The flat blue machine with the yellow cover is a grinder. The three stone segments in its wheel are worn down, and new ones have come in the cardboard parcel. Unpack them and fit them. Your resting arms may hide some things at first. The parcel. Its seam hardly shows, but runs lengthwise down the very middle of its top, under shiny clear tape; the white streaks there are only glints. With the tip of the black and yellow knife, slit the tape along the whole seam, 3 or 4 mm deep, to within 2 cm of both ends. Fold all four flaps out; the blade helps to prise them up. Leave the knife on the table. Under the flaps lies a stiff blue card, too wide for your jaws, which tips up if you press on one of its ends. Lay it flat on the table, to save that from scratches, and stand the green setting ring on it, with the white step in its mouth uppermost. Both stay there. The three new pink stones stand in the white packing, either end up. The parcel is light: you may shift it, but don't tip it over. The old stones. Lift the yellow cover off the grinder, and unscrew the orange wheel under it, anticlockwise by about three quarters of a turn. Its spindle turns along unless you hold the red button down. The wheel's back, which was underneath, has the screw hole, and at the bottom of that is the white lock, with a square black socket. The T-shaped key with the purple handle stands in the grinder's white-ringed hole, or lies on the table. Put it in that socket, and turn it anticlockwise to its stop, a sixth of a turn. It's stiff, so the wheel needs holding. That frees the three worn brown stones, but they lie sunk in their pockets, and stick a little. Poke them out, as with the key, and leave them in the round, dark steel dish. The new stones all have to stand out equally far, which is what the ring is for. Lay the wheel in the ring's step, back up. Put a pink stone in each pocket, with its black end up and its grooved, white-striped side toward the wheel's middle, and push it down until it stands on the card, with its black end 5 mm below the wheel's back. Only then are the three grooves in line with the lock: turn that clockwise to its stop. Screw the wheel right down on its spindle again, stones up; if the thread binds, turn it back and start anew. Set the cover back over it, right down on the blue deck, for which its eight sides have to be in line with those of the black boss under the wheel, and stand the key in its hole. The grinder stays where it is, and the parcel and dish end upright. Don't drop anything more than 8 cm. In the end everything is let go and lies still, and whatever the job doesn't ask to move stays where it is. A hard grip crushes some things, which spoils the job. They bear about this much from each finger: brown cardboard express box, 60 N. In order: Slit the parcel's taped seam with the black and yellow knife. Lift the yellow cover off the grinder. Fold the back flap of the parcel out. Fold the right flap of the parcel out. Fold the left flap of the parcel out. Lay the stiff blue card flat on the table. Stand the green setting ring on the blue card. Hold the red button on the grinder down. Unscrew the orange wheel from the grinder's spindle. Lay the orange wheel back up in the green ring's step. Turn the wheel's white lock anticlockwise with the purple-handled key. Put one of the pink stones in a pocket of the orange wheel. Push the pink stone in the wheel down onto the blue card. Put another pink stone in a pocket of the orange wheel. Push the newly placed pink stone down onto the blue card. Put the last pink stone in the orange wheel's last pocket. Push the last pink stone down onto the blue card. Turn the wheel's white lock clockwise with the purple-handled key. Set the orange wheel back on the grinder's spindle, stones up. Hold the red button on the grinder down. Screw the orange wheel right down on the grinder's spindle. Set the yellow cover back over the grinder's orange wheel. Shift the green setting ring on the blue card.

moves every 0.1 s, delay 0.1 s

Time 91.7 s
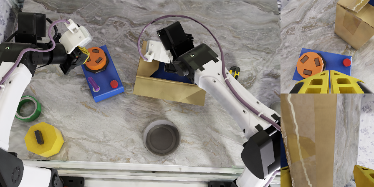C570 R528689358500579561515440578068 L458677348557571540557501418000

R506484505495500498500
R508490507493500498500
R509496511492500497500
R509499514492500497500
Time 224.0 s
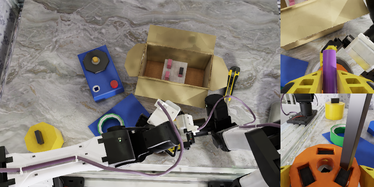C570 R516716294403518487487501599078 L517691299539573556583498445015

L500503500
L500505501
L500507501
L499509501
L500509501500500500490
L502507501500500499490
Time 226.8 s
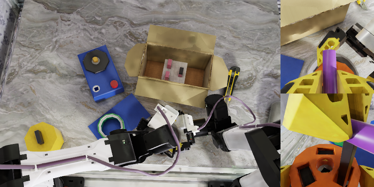C570 R516716294403518486486502599078 L517702299539574555583497444015

L499496500
L500496500
L500496499
L500497499
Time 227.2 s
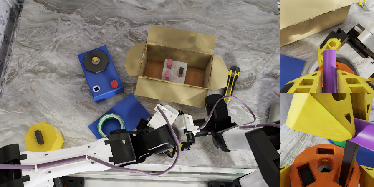C570 R516716294403518486486502599078 L517702300539574555583498445015

L500497499
L501496499
L501496499
L501496500
L501496500
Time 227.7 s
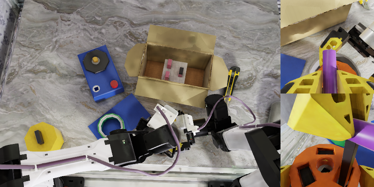C570 R516716294403518486486502599078 L516703300538574555583498445015

L501496500
L499488499500500500490
L496481498500500502490
L496471499
L496467499
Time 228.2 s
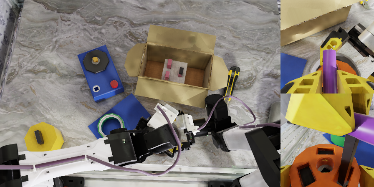C570 R516716294403518486486502599078 L516700300537575555583499445015

L498465500500500499490
L501465500501500498490
L501476500
L500487499
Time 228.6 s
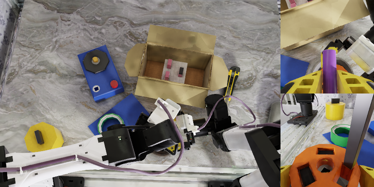C570 R516716294403518486486502599078 L517690300539573556583498445015

L498495499
L498497499
L492496493
L486496486500500500490
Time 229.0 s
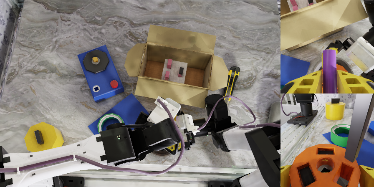C570 R516716294403518486486502599078 L516688300538574556583499445015

L486496486
L485502483
L485508484
L485510483498499502490
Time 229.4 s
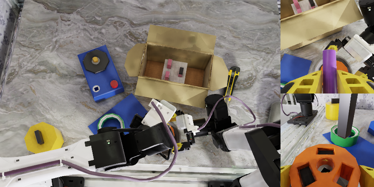C570 R516716294403518486486502599078 L513684297540572557583498444015

L488509487
L492507492
L495512496
L497516496
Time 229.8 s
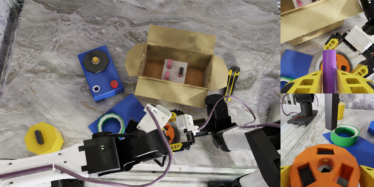C570 R516716294403518486486502599078 L510684294540572556583498444015

L497516496
L499514497
L501513497
L502511497
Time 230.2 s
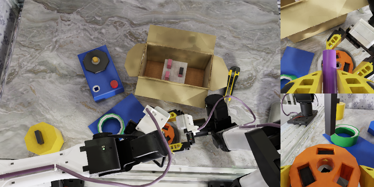C570 R516716294403518486486502599078 L509687294538574556583500444015

L504511498500499497490
L505511498500499496490
L505510498500499496490
L505507498500499496490
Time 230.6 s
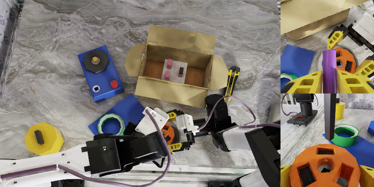C570 R516716294403518486486502599078 L508690294537574556583501444015

L506503498500499496490
L505503498500499496490
L505503498500499497490
L505503498500499497490
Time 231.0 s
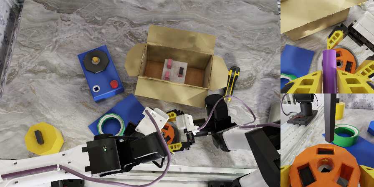C570 R516716294403518486486502599078 L508690294537574556583500444015

L504503498
L502503499
L501502500
hold
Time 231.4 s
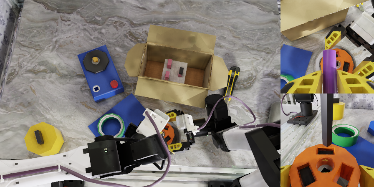C570 R516716294403518486486502599078 L509691293539573556583498445015

hold
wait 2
L500504499
L500507498
L500507498
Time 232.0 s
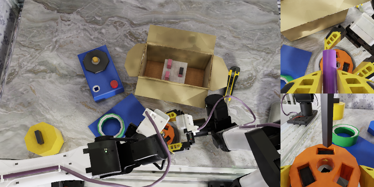C570 R516716294403518486486502599078 L510691293539573556584498445015

L500504499
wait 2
L501503500
L501504500
L502505501500500499490
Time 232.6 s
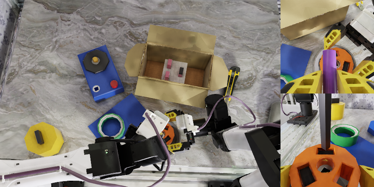C570 R516716294403518486486502599078 L509692293539573556584498445015

L503505501
L504508501500500498490
L505511501
L504515501
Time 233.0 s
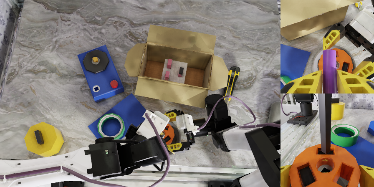C570 R516716294403518487487501599078 L510693293540572557584497445015

L503516500
R500499498 L502516499
R500498497 L500518498498501502490
R500497496499497502490 L499520496497502504490
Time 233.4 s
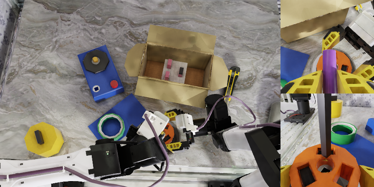C570 R516717295403520489489501599078 L511695294542569559584495446015

R500497496499497502490 L497523496496502505490
R500497496499497502490 L495525495496502507490
R500496497500497502490 L494526495496502508490
R500496497501497502490 L494525495496502508490
